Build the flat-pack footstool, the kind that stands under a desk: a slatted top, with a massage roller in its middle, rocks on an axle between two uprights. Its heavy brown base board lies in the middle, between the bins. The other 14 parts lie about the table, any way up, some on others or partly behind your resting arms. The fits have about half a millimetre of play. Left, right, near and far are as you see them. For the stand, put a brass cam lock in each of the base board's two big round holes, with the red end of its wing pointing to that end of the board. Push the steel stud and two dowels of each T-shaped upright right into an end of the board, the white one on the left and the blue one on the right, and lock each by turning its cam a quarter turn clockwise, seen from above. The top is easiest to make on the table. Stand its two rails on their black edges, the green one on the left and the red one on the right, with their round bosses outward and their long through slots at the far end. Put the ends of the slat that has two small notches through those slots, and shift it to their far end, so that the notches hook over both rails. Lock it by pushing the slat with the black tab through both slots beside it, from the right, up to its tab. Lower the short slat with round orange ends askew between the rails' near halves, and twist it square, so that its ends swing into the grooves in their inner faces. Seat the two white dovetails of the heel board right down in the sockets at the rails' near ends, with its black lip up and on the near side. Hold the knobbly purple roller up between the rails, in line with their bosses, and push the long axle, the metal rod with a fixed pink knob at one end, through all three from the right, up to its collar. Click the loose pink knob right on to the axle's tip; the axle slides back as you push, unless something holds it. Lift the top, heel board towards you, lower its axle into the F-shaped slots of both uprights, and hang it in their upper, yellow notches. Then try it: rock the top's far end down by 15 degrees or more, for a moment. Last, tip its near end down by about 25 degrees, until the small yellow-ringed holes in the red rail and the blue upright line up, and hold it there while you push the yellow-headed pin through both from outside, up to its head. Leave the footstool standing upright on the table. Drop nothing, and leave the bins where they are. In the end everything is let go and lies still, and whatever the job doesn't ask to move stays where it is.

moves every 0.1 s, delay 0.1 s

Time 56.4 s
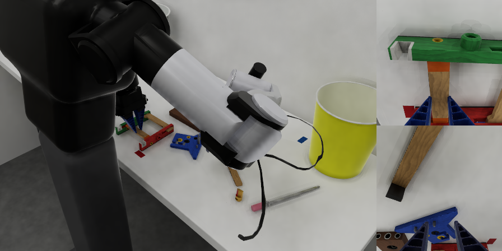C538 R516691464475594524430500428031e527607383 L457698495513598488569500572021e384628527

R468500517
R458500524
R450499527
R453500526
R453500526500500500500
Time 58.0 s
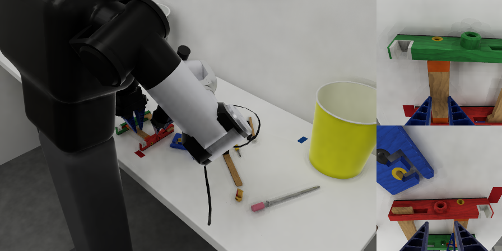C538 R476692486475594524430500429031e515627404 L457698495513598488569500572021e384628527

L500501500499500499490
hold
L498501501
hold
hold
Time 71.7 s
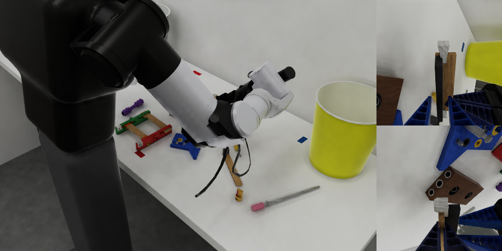C538 R522686501455575549412453492006e518624410 L519684509587548491547413484022e396627529

L504503500
L505503499
L504503500
L502501500501500500478
L501500500501500500478
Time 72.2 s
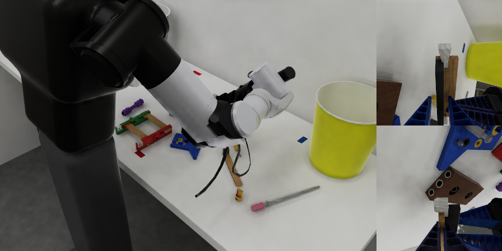C538 R522686501455575549412453492006e518624410 L521685508587548491547413484016e398628528

L500500501500500500491
L500500501500500500494
L500500501500500500494
L499500501500500500494
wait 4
R500500500500500500514
R500500500500500500514
R500500500500500500510
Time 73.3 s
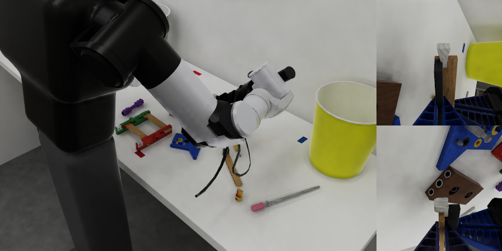C538 R522686501455575549412453492013e518624409 L521685509587548491547413484007e398628528

hold
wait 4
R505492495
R509484489
R513481484503493494500 L489502496497498505493
R513483482506486488500 L478503493493495510493
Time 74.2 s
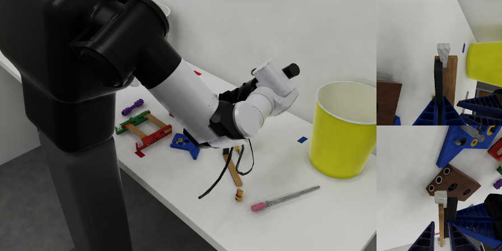C538 R525681498455575548412454490018e520623407 L520685508586550491548414485007e397628528

R509493485509476481500 L458503488487491517493
R502503488510468476500 L441503484483487523493
R499507490509465476500 L436502481483485525493
R500507489509464476500 L437502480485483526493
R501507489509463477516 L436502481487482526494e481510479
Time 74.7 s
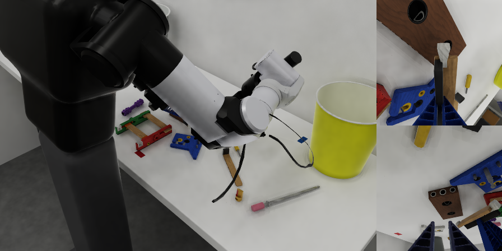C538 R528680491463584540421495439018e524619404 L493689501562578491578440519007e386628527

R500507489508462478516 L436502481488481525494e484512476
R500507489506462479509 L437502480490478525494
R500507489505461480500 L437503481492479525494
R500507490505460482500 L448502484495483521494
R500507489504460483500 L458502488497485517494
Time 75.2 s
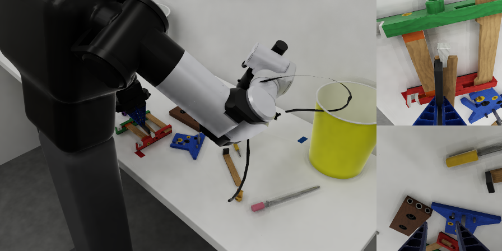C538 R528684485473592529487526404034e527615405 L459691492522597492580487558007e380632518

R500507488503460483500 L474501491498490511494
R500507489502459484500 L484501494499495506494
R500507489501458485500 L493500497500498503494e501496509
R500507489500458486500 L497500499e503494515
R500507489499458487500 L501500502
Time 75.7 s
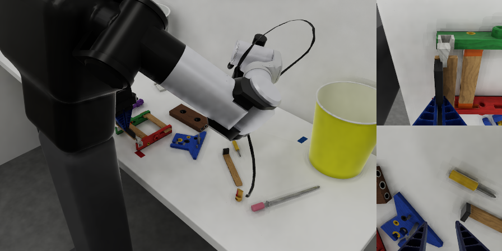C538 R529688479485597516565523427034e530612408 L448692488508599491573500569007e380633516

R500507489498457488500
R500507488496457490500e500499508
R500506488496457491500e500500507 Le502493514
R499505492497465493500 Le503491518
R500504493496472494500
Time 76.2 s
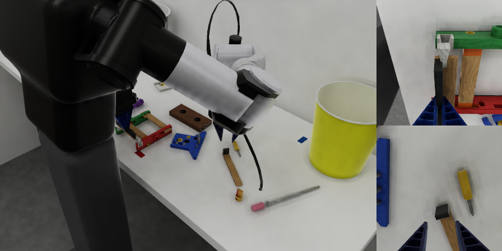C538 R529691474495600505599506490034e531610411 L448692488508599491573501569007e381631520

R500503495497481496500
R499502497498489498500
R500501498499495500500 Le502492513
Le502493513
hold
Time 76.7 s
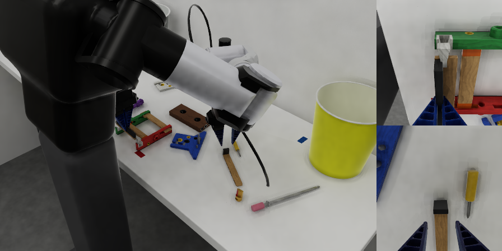C538 R529693471500600500598500521034e531609413 L448692489508599491573500568007e382630523

hold
hold
L499503500
L500505501500499500493
L500506501
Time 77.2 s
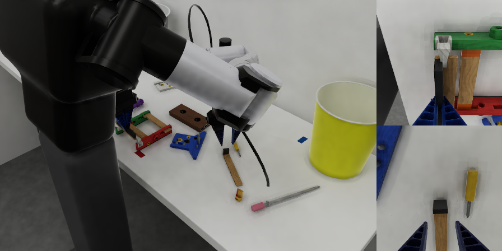C538 R529693471500600500598500521034e531609413 L448692489508599491573500568007e382629524

L499505500e500495507
L499504499e502494509
L500504500
L499504500
L498503501
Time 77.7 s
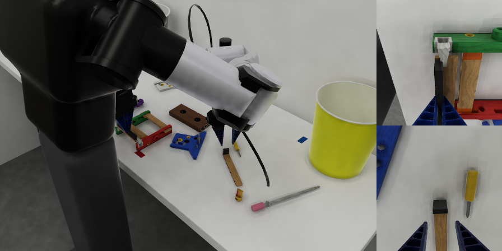C538 R529693471500600500598500521034e531609413 L449694489508599491573500569008e383628526

L498503501499500500493
L498503501499500499493
L498504501e498495506
L500505499e502497505
L500504500499500499493
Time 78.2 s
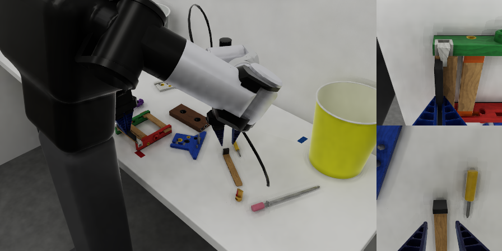C538 R529693471500600500598500521034e531609413 L448696489509599490573500569007e381627527

L500503500498500498493
L499503501498500498493
L499503500498499498493
L499502501
hold
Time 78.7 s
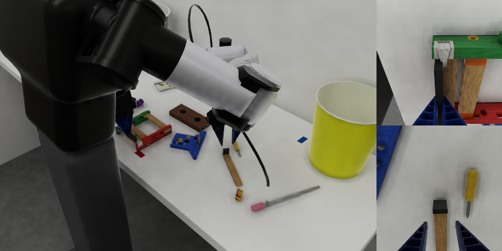C538 R529693471500600500598500521034e531609413 L449697489513598487573499569008e379626527

hold
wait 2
R500500501497500499500 L499500500500500501514
R499500502494500498500 L499500500500500500510
R498501503491499498500 L501499500500500499506
R499501502489499497500
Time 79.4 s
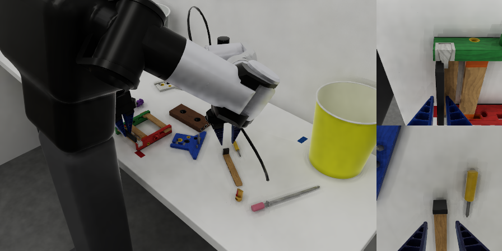C538 R529693472501600494598500521034e531609417 L448697489513598487572500569016e379625528

R499500502491500498500 L499490500
R500501501495500499500e499492518 L498480501
R501501499e503491509 L499473513498501498512
L500471525497501497512
L501485543496500494506
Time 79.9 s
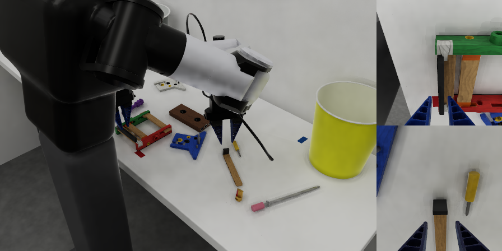C538 R529693473504599484598500522034e530607427 L447689492513598485573501568024e376621531

L501499553493501492500
L497512550495499495500
Re503492504 L499516539497498496500e487492499
Re504491505 L499513521497499498500e493500496
R502499500 L500509514
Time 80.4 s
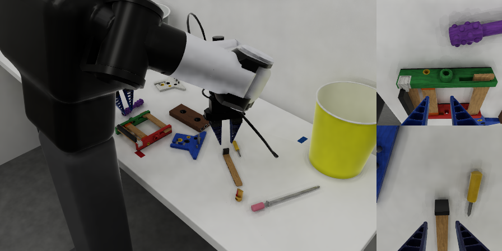C538 R528693473503599483598500522034e530605427 L447691513522594475574500567027e366609537

L501503504
hold
L502499500
L502499500
L502499500
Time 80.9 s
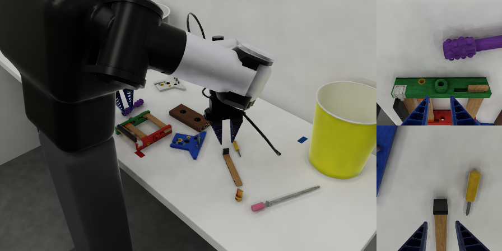C538 R529693473504599483598500522034e531605428 L446693515522594475574500568027e366609537

hold
hold
hold
R500507499
R500512498
R500510497
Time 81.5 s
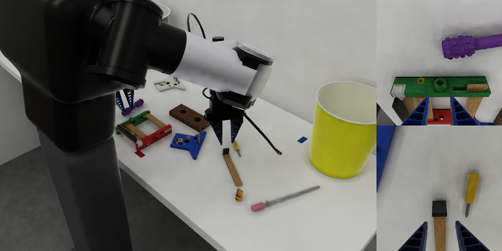C538 R529694473504599484598500522034e531605428 L447693515523594475574500568027e366609537

R500508497
R500509498
R499509497
R500507498
R500505499
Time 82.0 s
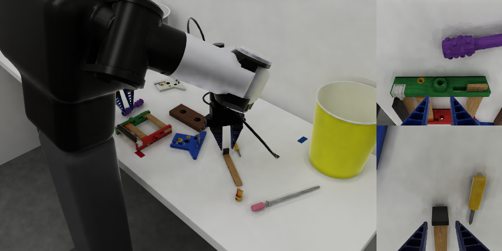C538 R529699472504599484598500522034e530607427 L447693515523594475574500568027e366609537

R499506499
R499507499
R500506498
R500503499499500500474
R499502499499500500474
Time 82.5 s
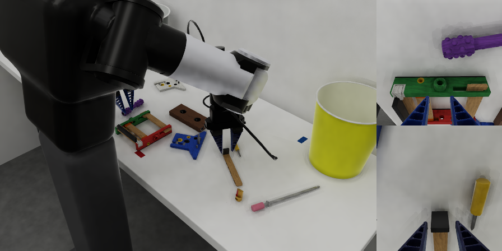C538 R529701471504599483598500521028e529608427 L447693515523594475574500568027e366609537

R499501500500500500486
R500500499500500500490
R500500499500500500490
R500500499500500500490
hold
